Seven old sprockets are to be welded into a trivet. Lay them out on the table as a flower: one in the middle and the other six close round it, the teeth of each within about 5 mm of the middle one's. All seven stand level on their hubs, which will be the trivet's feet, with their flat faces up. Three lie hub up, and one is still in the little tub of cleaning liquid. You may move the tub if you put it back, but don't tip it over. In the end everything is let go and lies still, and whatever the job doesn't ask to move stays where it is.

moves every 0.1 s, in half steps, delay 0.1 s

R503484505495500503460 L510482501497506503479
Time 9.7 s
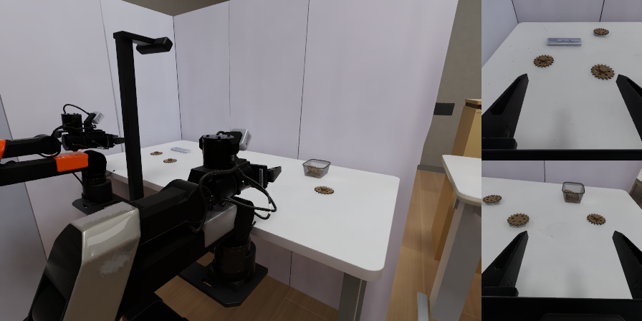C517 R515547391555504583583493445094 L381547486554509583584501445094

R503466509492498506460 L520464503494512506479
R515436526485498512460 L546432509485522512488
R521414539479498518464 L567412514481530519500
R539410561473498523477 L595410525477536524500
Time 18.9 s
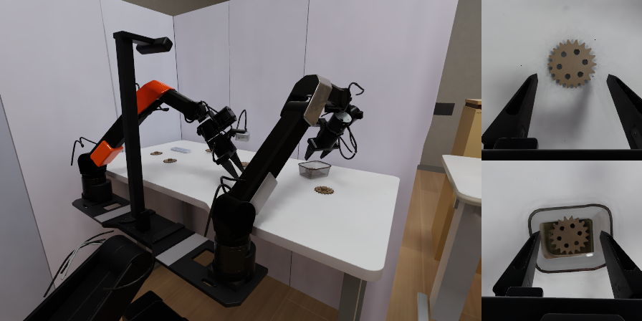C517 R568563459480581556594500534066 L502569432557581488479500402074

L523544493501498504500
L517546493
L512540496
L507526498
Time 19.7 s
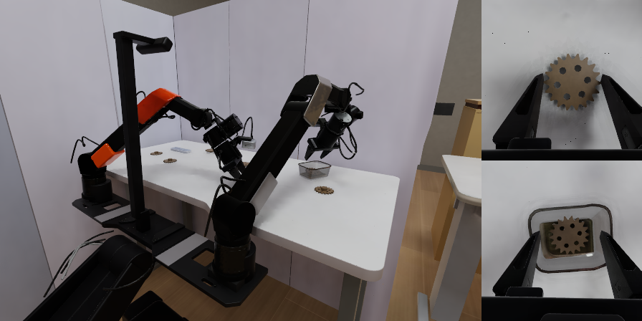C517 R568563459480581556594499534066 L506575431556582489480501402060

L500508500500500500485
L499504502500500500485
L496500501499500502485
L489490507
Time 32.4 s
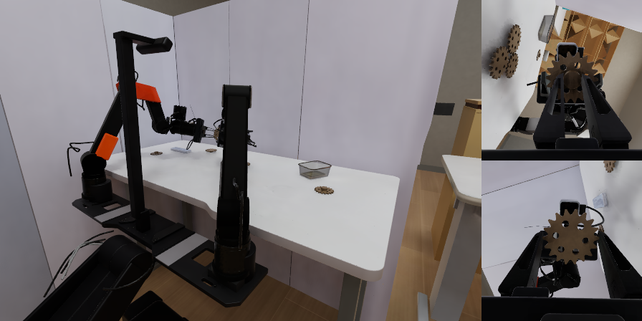C517 R475546502459512590482596479060 L475546501597512478517404524021

L498498499500502500513
L497498503
R506496496503498499490 L478498508
R511498491 L461498515
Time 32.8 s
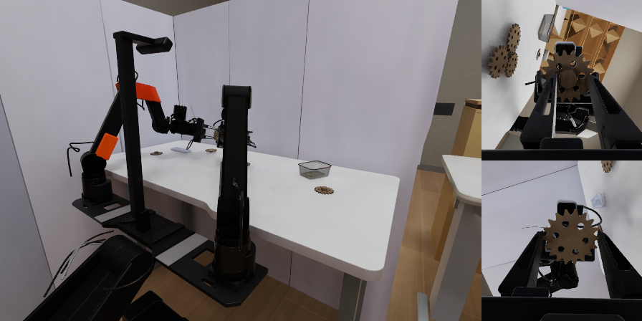C517 R475547502458512590482596479060 L475545501597512477517405524033

R528504480506488483490 L441498526503498503500
R544512470506480468490 L428496531504498506500
R559520469508472456490 L431498530508496513500
R559524467511462447490 L441500526513496517500
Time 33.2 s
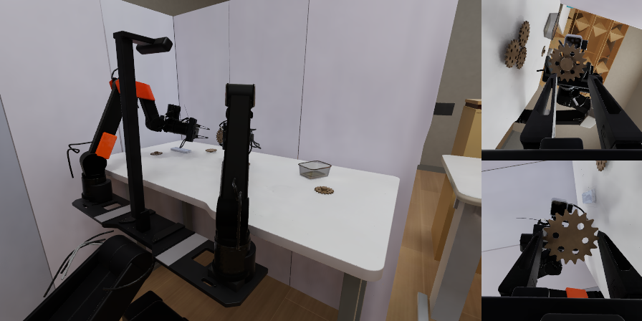C517 R479549497449516585501598482060 L464546505596516477521405522033

R560524472509464448490 L447498520515498518500
R557516475509468454490 L451496521515500518500
R547510478510470459490 L451500521516500520500
R543512479509472461490 L450502523518498523500
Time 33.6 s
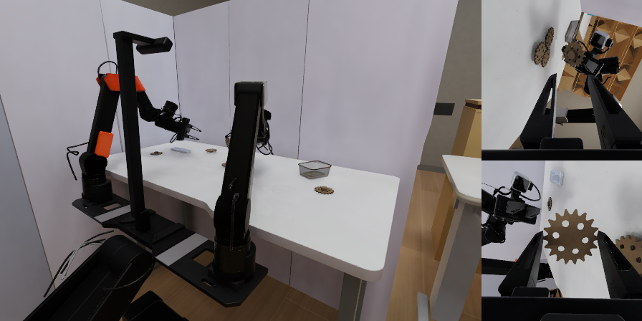C517 R488555490436532570541591495060 L454549508593532479534407511033

R541514480506474462490 L443506525519496525500
R540514482506474464490 L437508525520498528500
R541516480506472462490 L422514533526498536500
R543518479505470460490 L409516539532498542500
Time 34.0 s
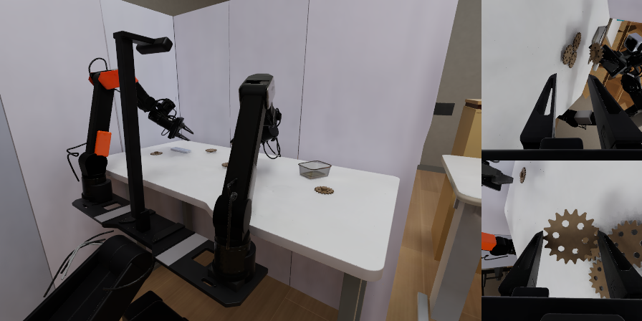C517 R495558486434547559565575513060 L443552513584552485552415496033

R549522474508466452490 L388522545537496553500
R554524472510462446490 L374526549544496559500
R558528467509458442490 L363528551547498562500
R560528465510456438490 L358528552550498565500
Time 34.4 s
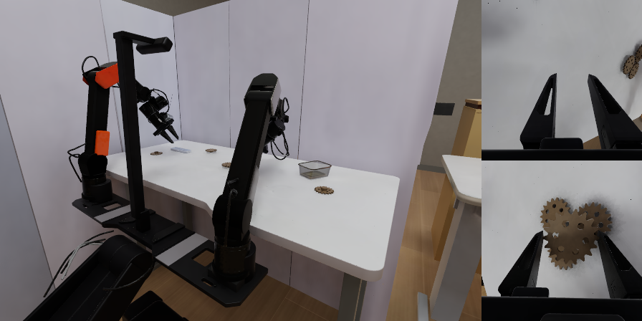C517 R504565479441568544581544539060 L420559522557582506580446474033

R557530468511458441490 L368528549545498560500
R550532470511462447490 L381530540541498554500
R530532479506474464490 L418528530528498537500
R513532485503486480490 L451526515516498522500
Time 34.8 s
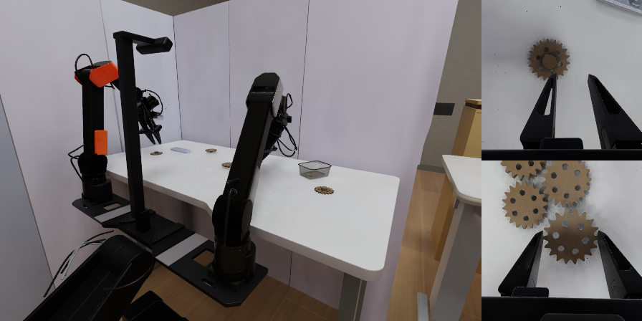C517 R515572473463586536574505567060 L395566533519591536593495464033

R497528495501494490490 L478518509507498511500
R488524498 L491512501
R485512501 L496506501
R489504501 L496504499
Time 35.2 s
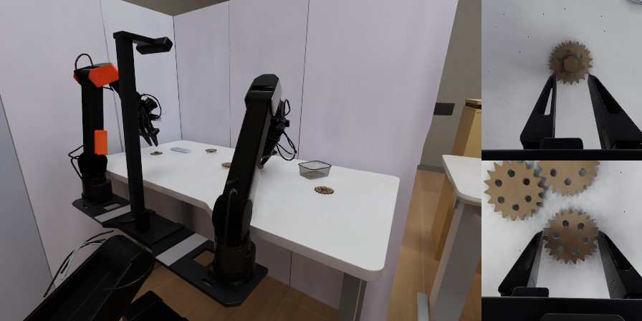C517 R514577473466587535572501569060 L392567534515590540594500465033

R494500500 L496504499
L496504499
L496504499
L496502499
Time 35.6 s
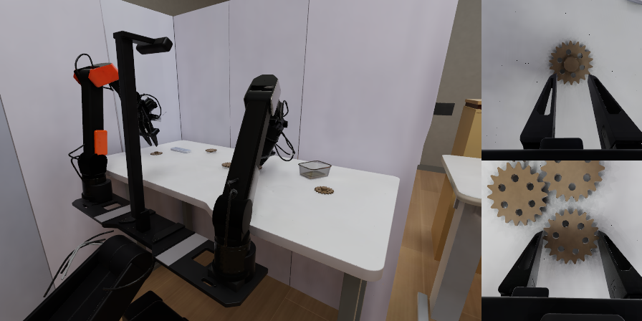C517 R514577473465587535572501569060 L392567534514591540594501465033

L499502497
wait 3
R497500501 L501510503
R495500503 L504518506498502499500
R492500504 L507534511
R491502503 L508544513
R493502502 L508542509
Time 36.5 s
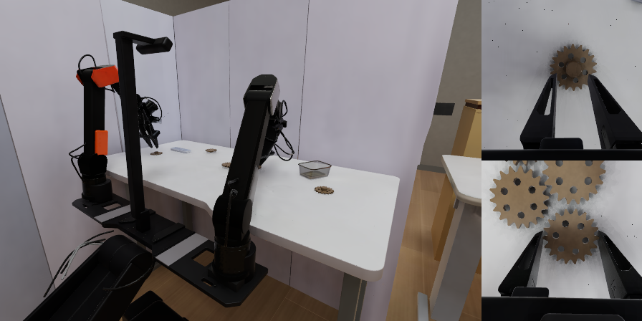C517 R513577474465587535573501569060 L392572536514590540594501465033

R496502501 L507532504
R497500501500500500514 L506518502
R499500502500500500507 L504508501
R500498500 L504502501501502498479
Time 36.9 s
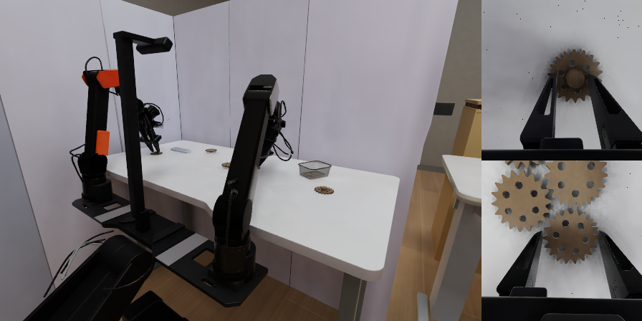C517 R512577474465587535572501569065 L393576537514591539593501464033

R501496498 L503502499501502498479
R503484499 L503502499501500498476
R507472498 L503502499498500499481
R501460503500510513500 L501498498498500499481
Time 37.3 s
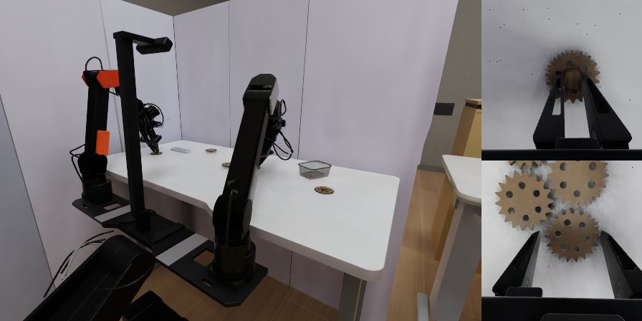C517 R512575473465587534572502569067 L393576537515591540593501464019

R494454506496518524500 L501492496498500499481
R481456513490532541506 L512478489496500494490
R468458521488544555506 L522464484493500489490
R459468520485548563500 L562452472484500472490
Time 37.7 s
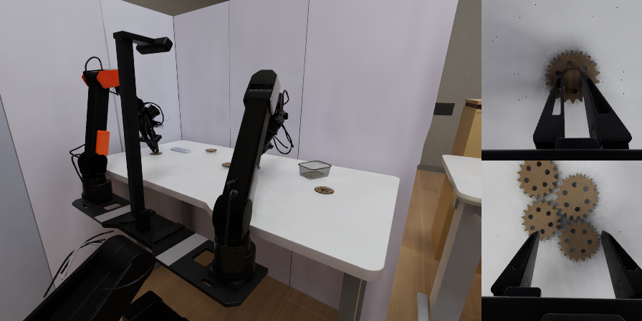C517 R507564476450577540582528550071 L394575534516593533593496465019

R459470522487548563500 L597440467477500456490
R461474516487544559500 L624440457469502447490
R461472515490542556500 L637446451464500444490
R462476513492538550500 L642452448460502442490
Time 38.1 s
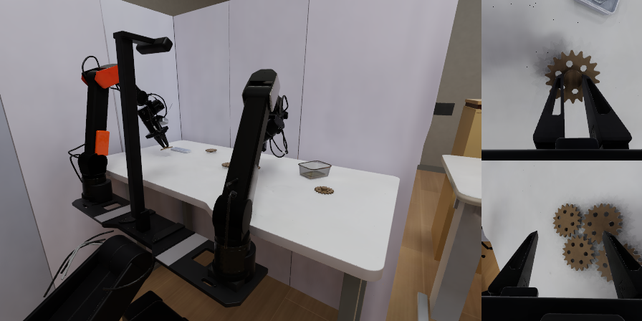C517 R499558481437555554573567516072 L417564525549586514586456473019

R461480508492532544500 L640458446460504444490
R465482509493528540500 L633460450463502446490
R467482510493528540500 L627462450465502448490
R468484508493528540500 L609468450469504454490
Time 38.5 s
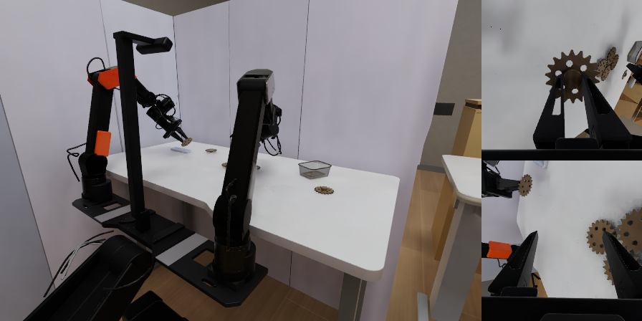C517 R494553484436541566553585498072 L440557517576565495565424489019

R466484508493530540500 L597472455473506459490
R465480511492534544500 L583478460478504465490
R460478512490536549500 L575480464481504468490
R457478515490536549500 L568482466480504470490
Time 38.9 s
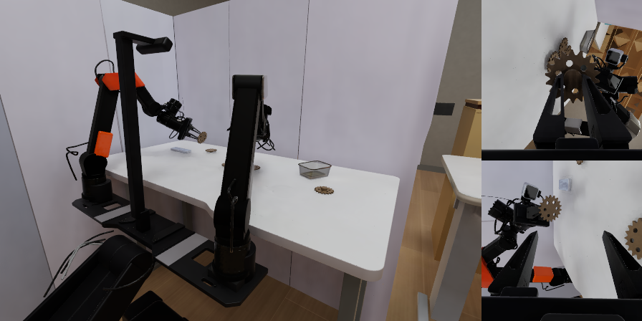C517 R487548488446524581514597481072 L460550508591537484539408508019

R454480518490536549500 L568482468482502473490
R460486518494526536500 L563486470483502475490
R467494516497514522500 L558490471485504476490
R483504513497506509500 L543494479489502482490
